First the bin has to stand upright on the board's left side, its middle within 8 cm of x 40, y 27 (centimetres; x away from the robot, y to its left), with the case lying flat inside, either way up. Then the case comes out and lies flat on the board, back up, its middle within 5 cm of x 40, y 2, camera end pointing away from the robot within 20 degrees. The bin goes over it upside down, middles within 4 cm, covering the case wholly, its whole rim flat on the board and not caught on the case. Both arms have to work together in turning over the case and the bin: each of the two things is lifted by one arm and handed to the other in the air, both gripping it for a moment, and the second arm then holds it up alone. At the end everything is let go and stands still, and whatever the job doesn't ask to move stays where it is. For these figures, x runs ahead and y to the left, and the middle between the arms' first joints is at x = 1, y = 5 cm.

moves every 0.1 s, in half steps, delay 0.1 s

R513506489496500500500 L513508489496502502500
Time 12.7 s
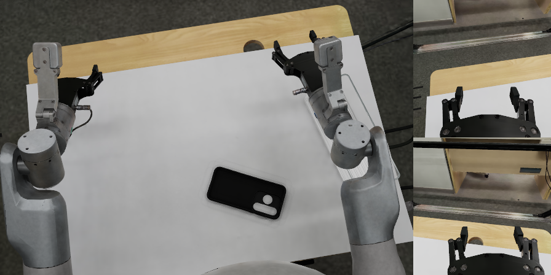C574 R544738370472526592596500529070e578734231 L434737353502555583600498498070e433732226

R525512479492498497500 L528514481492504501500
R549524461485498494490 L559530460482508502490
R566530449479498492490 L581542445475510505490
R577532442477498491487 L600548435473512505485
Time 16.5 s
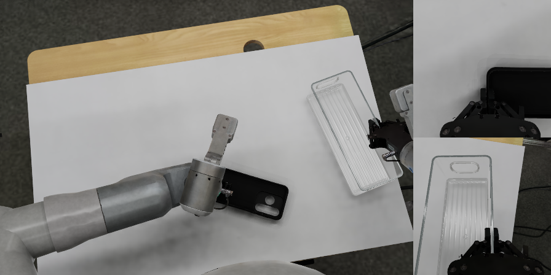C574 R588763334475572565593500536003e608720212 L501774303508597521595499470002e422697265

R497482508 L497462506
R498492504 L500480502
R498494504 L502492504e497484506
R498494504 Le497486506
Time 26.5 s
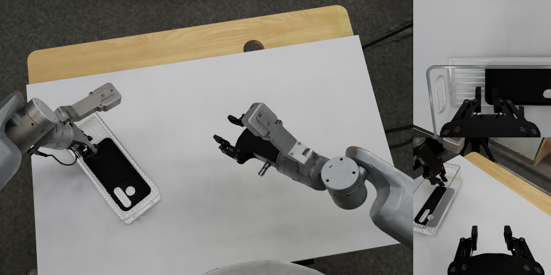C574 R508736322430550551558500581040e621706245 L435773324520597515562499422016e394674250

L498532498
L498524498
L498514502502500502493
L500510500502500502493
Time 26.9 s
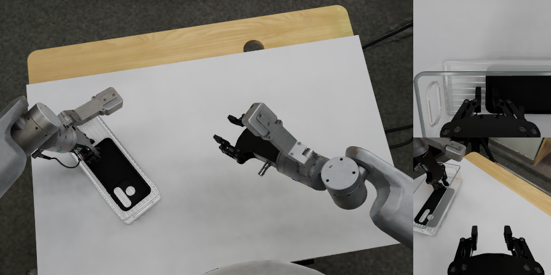C574 R508736322430550551558500581040e621706245 L435778324519597515563499422015e395676251

L500506500500502500486
L500504500500502500490
hold
hold
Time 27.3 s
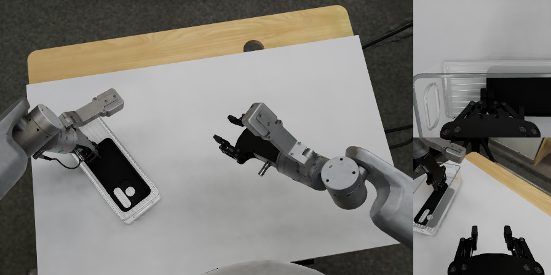C574 R508736322430550551558500581040e621706245 L435779324519597515562500422002e395676251

L498488500
L498474502
L500444502
L500422502
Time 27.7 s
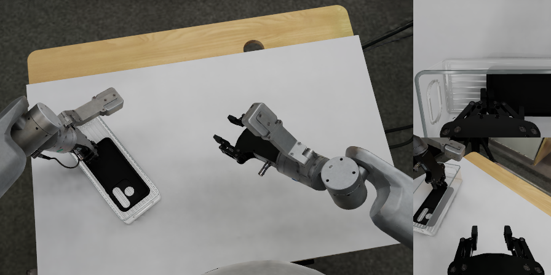C574 R508736322430550551558500581040e621706245 L435774323518597514562500421002e394673250

L499410506
L499408508
L499428508
L501450508
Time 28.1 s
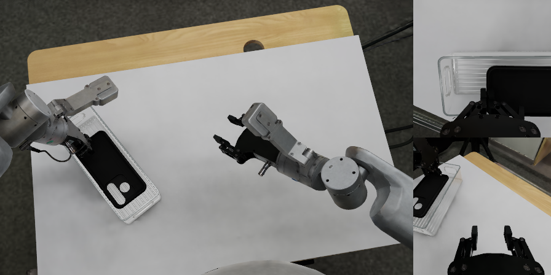C574 R508736322430550551558500581040e621706245 L435758323519597515562500422002e391667247

L500476504
L500490504
L500496500
hold
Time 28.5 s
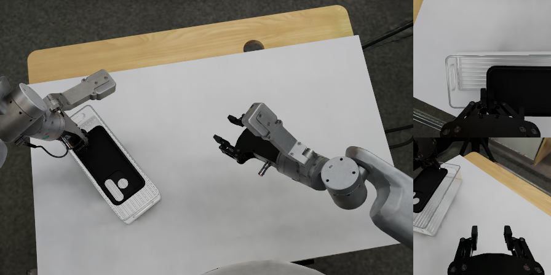C574 R508736322430550551558500581040e621706245 L435755323519597515562500421002e391665246

hold
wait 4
L513486506504502498499
L527474509510506499499
L555448516520512500499
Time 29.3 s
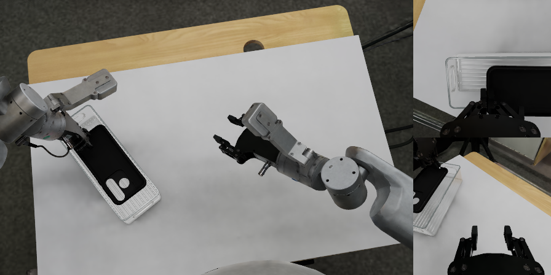C574 R508736322430550551558500581040e621706245 L438752324519596518560503420002e390665246

L576428520528516501499
L584424523536522500499
L578432521538524500499
L569448516542526501499
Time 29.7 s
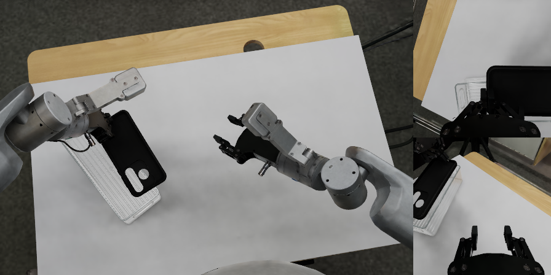C574 R508736322430550551558500581040e621706245 L453738329522590538549523416002e389664244

L561460515544528501499
L551476508544528501499
L549484507546528501499
L544494503544528501499
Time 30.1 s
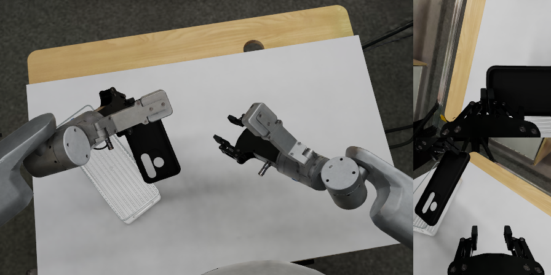C574 R508736322430550551558500581040e621706245 L465730334532572562531554422002e387666240

L542498503546530501499
L536502502546530501499
L536508500544528499499
L534510502546528499499
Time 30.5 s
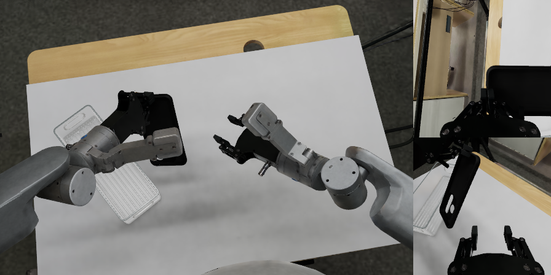C574 R508736322430550551558500581040e620707245 L474726336547545575515580442002e386670237

L532512502546530501499
R491506507 L532512502546530503499
R481512512 L534510504548528501499e518542522
R465520522 L534512504546528501499e523546529
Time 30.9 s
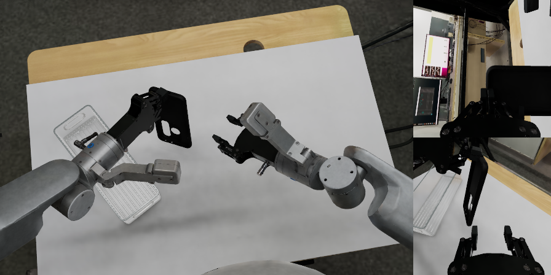C574 R506738323430550551558500581040e618709246 L481725337564517575504597475002e388676240

R456526531 L534512506544528501499
R463520528 L525510507534522502499
R472512521 L518512504522514502499
R485506512 L510508501510506501499
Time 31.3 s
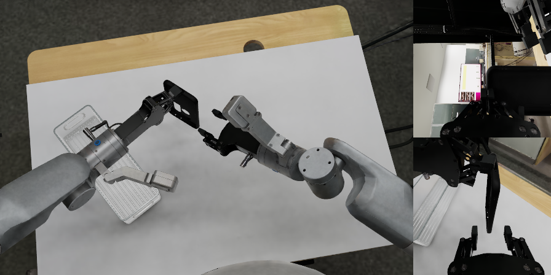C574 R499743328430550551558500581040e612713250 L486726338576498565501600502002e392681245

R494500503 L504508498
L502504498
L500504498
L500504498
L500504498
L500504498
L500504498
hold
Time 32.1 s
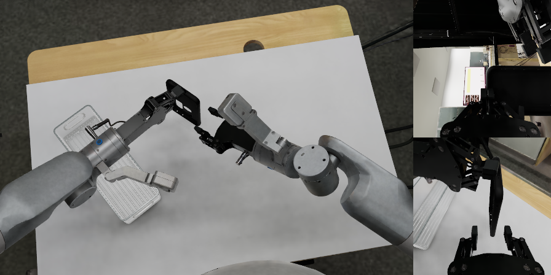C574 R499743328430550551558500581041e611714251 L487726338576498565501600502002e393682246

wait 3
R493508509
R484516520
R477520526500498502489
R473522529500498502489
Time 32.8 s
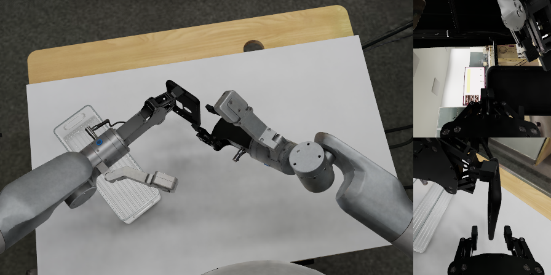C574 R496745331429549550558500582038e608715253 L487727338576498565501600502002e393682246

R479518524500500500485
R482510514500500500490
R489504505500500500472
R496502502500500500476
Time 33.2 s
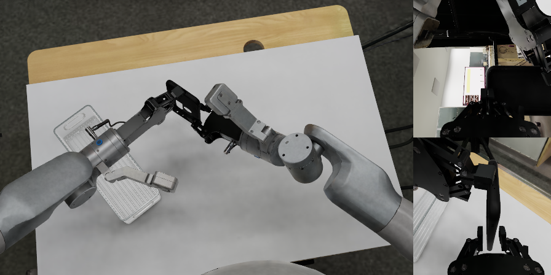C574 R492748335429550550557500582013e604717255 L487727338576498565501600502002e393682246

R500500500500500500488
R500500500500500500491
R500500500500500500491
R500500500500500500491
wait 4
L500500500500500500514
L500500500500500500509
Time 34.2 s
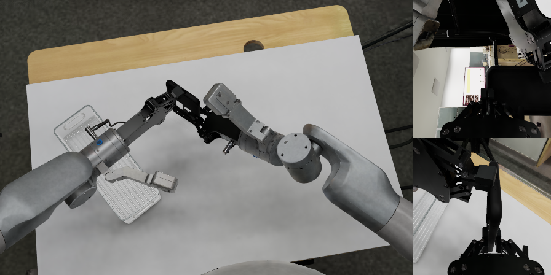C574 R492748335429550550558500582010e604717256 L487727338576498565501600502003e393682246

L500500500500500500516
L500500500500500500510
L489500487500500500509
L481500474
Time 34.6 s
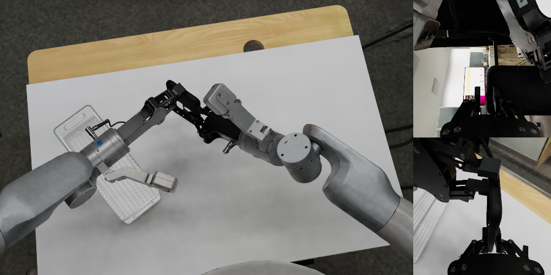C574 R493748335429550550558499582010e604717256 L486727337576498565501600502020e392681244

R502502498508494499491 L461502449489500513500
R504504496515490496491 L449502432477500526500
R513512493527482489491 L441500437470498537500
R515512490540474484491 L444504445465498542500
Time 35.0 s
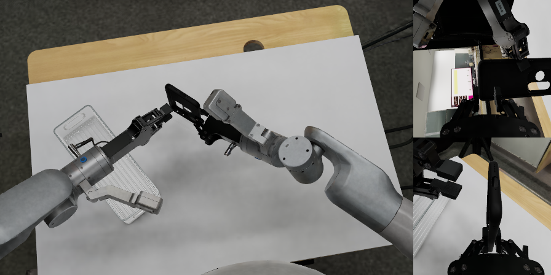C574 R492748334426545550550487585010e607715256 L477730324574522563483597486022e386674234

R519518488544472481491 L449510466463498544500
R520518486546470483491 L454520483461496546500
R520518486544470483491 L460524496459496548500
R521520488544472481491 L465528504456496549500
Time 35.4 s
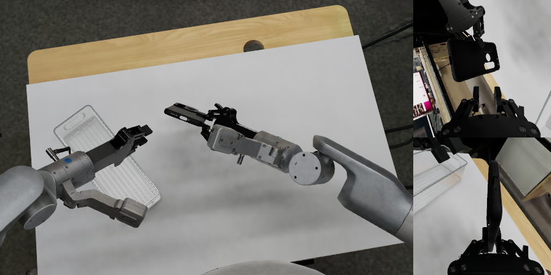C574 R495750331421538548531456585010e612710256 L468737318560560552456580459022e383666228

R519516490546472483491 L469532511456496549506
R519516488544472483491 L468534513456496549506e543482599
R519518490544472483491 L470538513458498550505e559488607
R519516490546472483491 L475542509457498548500
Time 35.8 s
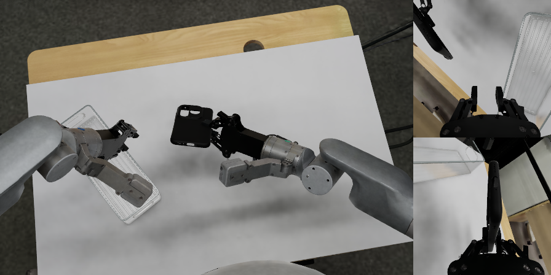C574 R498752328415533542506427568010e616705257 L459745318530592527435540435027e390661244

R519518490544472483491 L477548508461504544500
R519518490544472485491 L479550510468510539500
R519518492544472485491 L490546503481514522500
R517522492542474485491 L502538502495520508500e531494526
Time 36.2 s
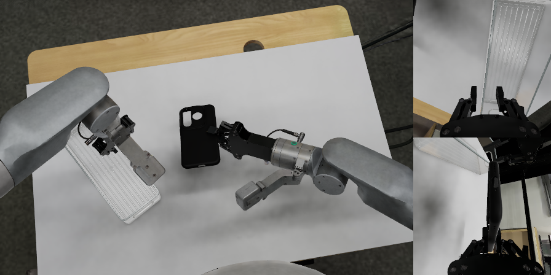C574 R501756325411530534484409538010e617703258 L454755319501600501426502432029e404659262

R517524492542474485491e498502500 L500522500500512500500e515484512
R515528490540474484491e496504500 L496504502
R511538491534480488491 L498496502
R507550489529482489491
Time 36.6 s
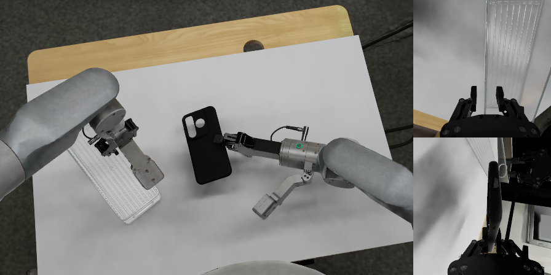C574 R504762322408531524468405501010e616703259 L454759319500600500422500438029e408658265

R505554490521486494491 Le510482505
R503550494513492495491 Le511478507
R500538498506496497491 L498496504
R498524500
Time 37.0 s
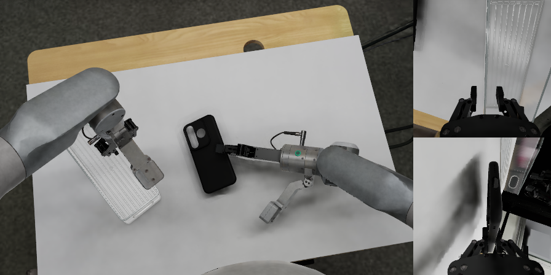C574 R505772320408532521464407487010e614706260 L454759319500600500422500437029e409656266

R500512502
hold
hold
hold
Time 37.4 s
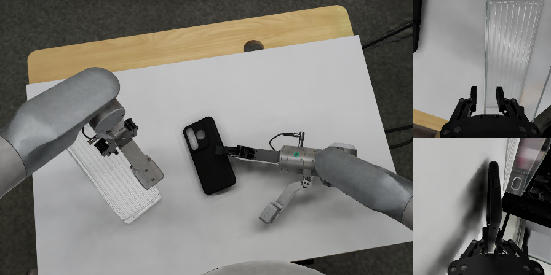C574 R505773321408532521465407487010e613707260 L454759319500600500422500438029e409656266

R500500500503500494508 L500514500
R500500500505500489500 L498528498
R500498498506500481514 L496540496
R502502498507500475507 L498544496
R500498498509500477513 L500534496498500502493
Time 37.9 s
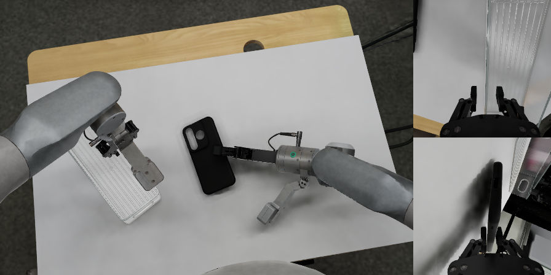C574 R505774320413544523453413484019e614705261 L454765320500600501422501438029e410658267

R500496500511500477509 L498524496498500502493
R500496498508500479513 L500512500500500500484
R500494498506500485508 L498506498500500500488
R514496504503500492505 L500502500500500500482
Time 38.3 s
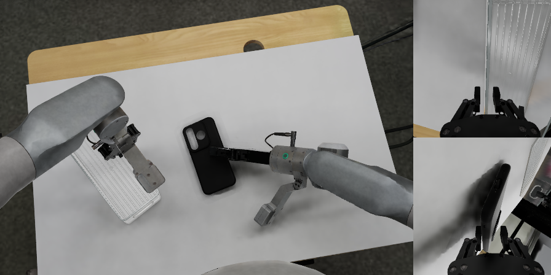C574 R505774320420554525441422480031e615703261 L454768319500600500422500438016e411660268

R525500509 L500502500500500500487
R539496514496502502500
R546488517493504505500
R550468522482512514506 L500490498
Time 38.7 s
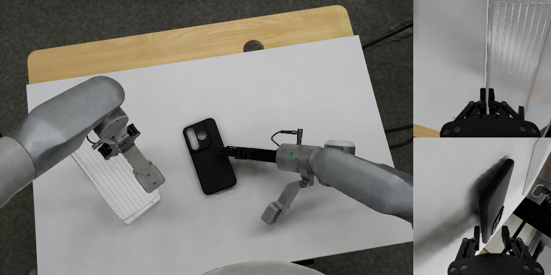C574 R511772322419554525441421481033e618700260 L454768319500600500422500438003e410660267

R548452519469518523506 L500478498
R548446519467518527508 L498454500
R548450517467518525505 L500436504
R537464514476514517505 L501444506
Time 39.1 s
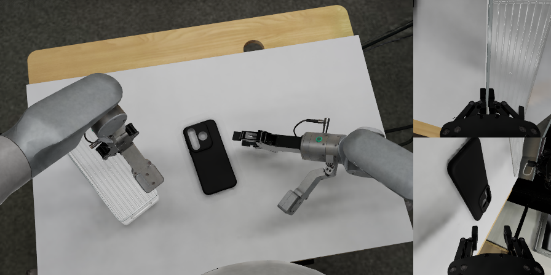C574 R519761325413544523457410509042e623695258 L453761319500600499422499438003e409657266

R525478509485508510500 L502458504
R514490504491504505500 L502478500e502478498
R508498503 L502490502e506484501
hold
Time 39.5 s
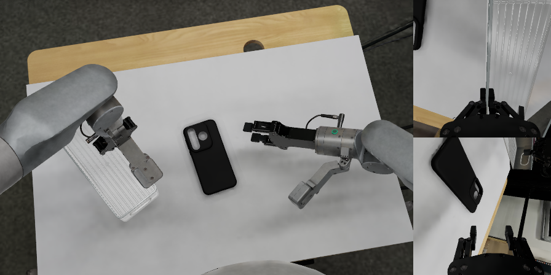C574 R522758326412541523462409516044e624693257 L453756319500600500422500437003e408653265

hold
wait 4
R500494496493504507500 L506492503505498492498
R501488492485508512500 L511484507512494485498
R502480482472514521500 L517468514521488472498
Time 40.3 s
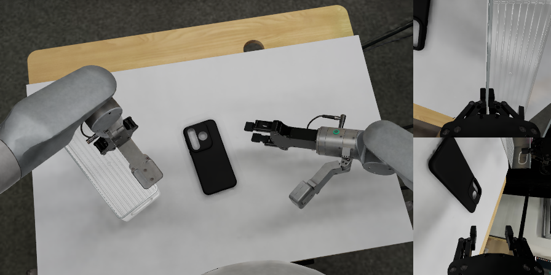C574 R522757326411538524467408523044e625693255 L455755320505600504423506436003e405652262

R501472476462518530500 L526456519528484461498
R503472472458520534500 L526450521533482457498
R503470472456522533500 L526452521533482455498
R503470472456520533500 L524458517531482455498
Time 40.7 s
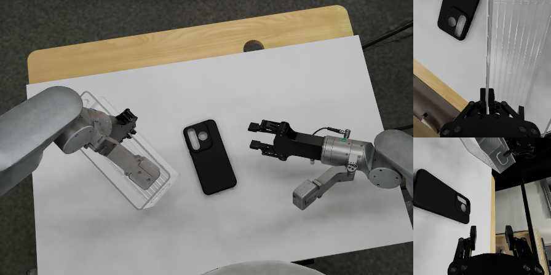C574 R522750322407525528492413549044e627691252 L461747324530592525435539434003e395654252

R501472470456520533500 L523466515531480455498
R501472470456520531500 L523472515531482455498
R501470470456520533500 L521478512531482455498
R501472474456522533500 L521482512531482455498
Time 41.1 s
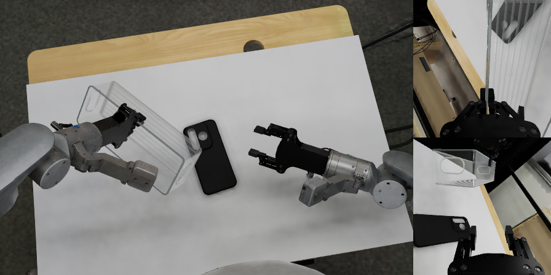C574 R523743317408512537521436573044e630689248 L467738328552569551462572442003e387661239

R497474473456520533500 L521488510529482455498
R490474479458518532500 L521492510529482455498
R487474487460518530500 L521494508529484457498e504562496
R473478503463518528500 L519498510529484459498e513568509
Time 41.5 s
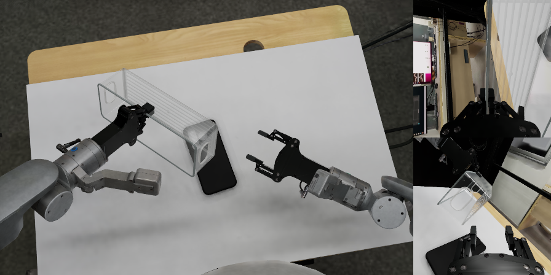C574 R522736314413503549546469584044e631687246 L472733332562533571497591460003e386670235

R462482514465516526500 L521498510527484457498
R458482517475512521500 L520504504520488468498
R462486520484508514500 L516504502512492479498
R478490514491504507500 L506502503507496491498
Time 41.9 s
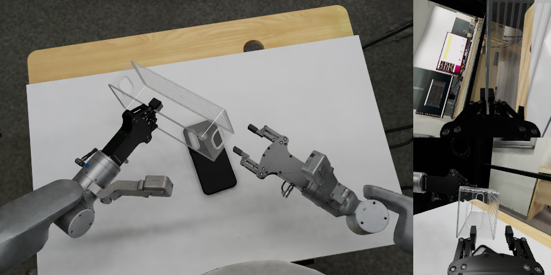C574 R516733317418501558558497582044e630691246 L476732334559503580525594478003e389681238

R491492505e496512496
R498496502e499508494
L500496502
L500496502
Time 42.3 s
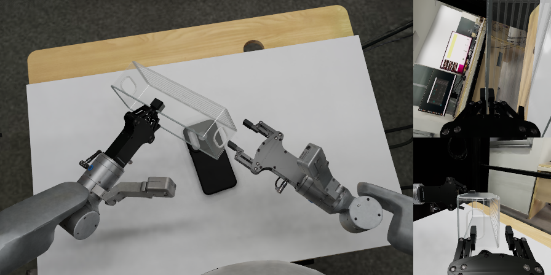C574 R514732318419500559559500581044e629693246 L476732334559500581527594480003e390683239

hold
hold
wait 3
R493500509
R486500519
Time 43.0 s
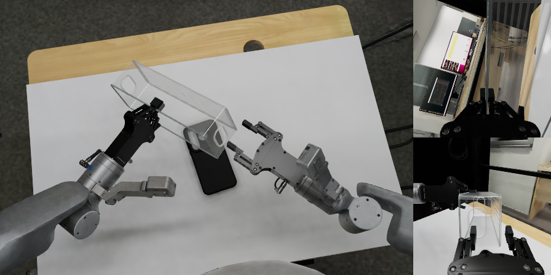C574 R513732318419501558558500581044e628694246 L476732334559500581528594480003e390683239

R481496524
R479496522
R480496518
R482498516
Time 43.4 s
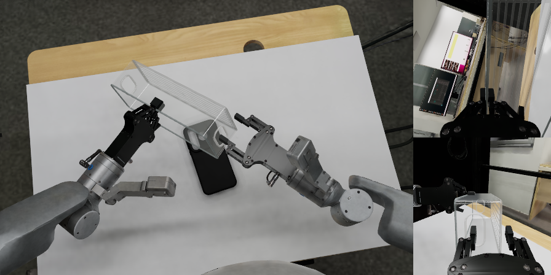C574 R509732322419501558558500581044e626697248 L476732334559500581528594480003e390683239

R491498511502500502460
R497498506502500502460
R500498502500500500468
R498498500500500500472
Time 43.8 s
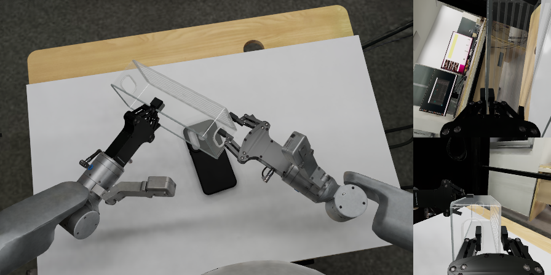C574 R508732324419500559559500581029e624699249 L476732334558500581527594480003e390683239

R500498500500500500472
R500498500500500500472
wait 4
L500500498498500500514
L500500498498500500509
L498500498500500500517
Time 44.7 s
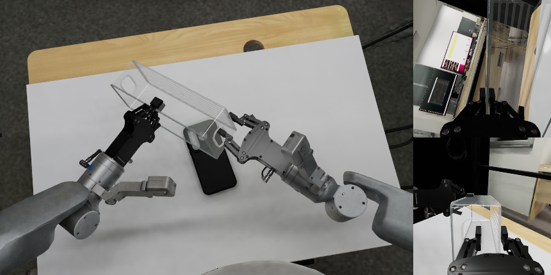C574 R508732323419500559559500581029e624699249 L476731334559500581528594480008e390683239

L496504498500500502511
L487504487500500502507
L479506474
R501500494509502495490 L460506447
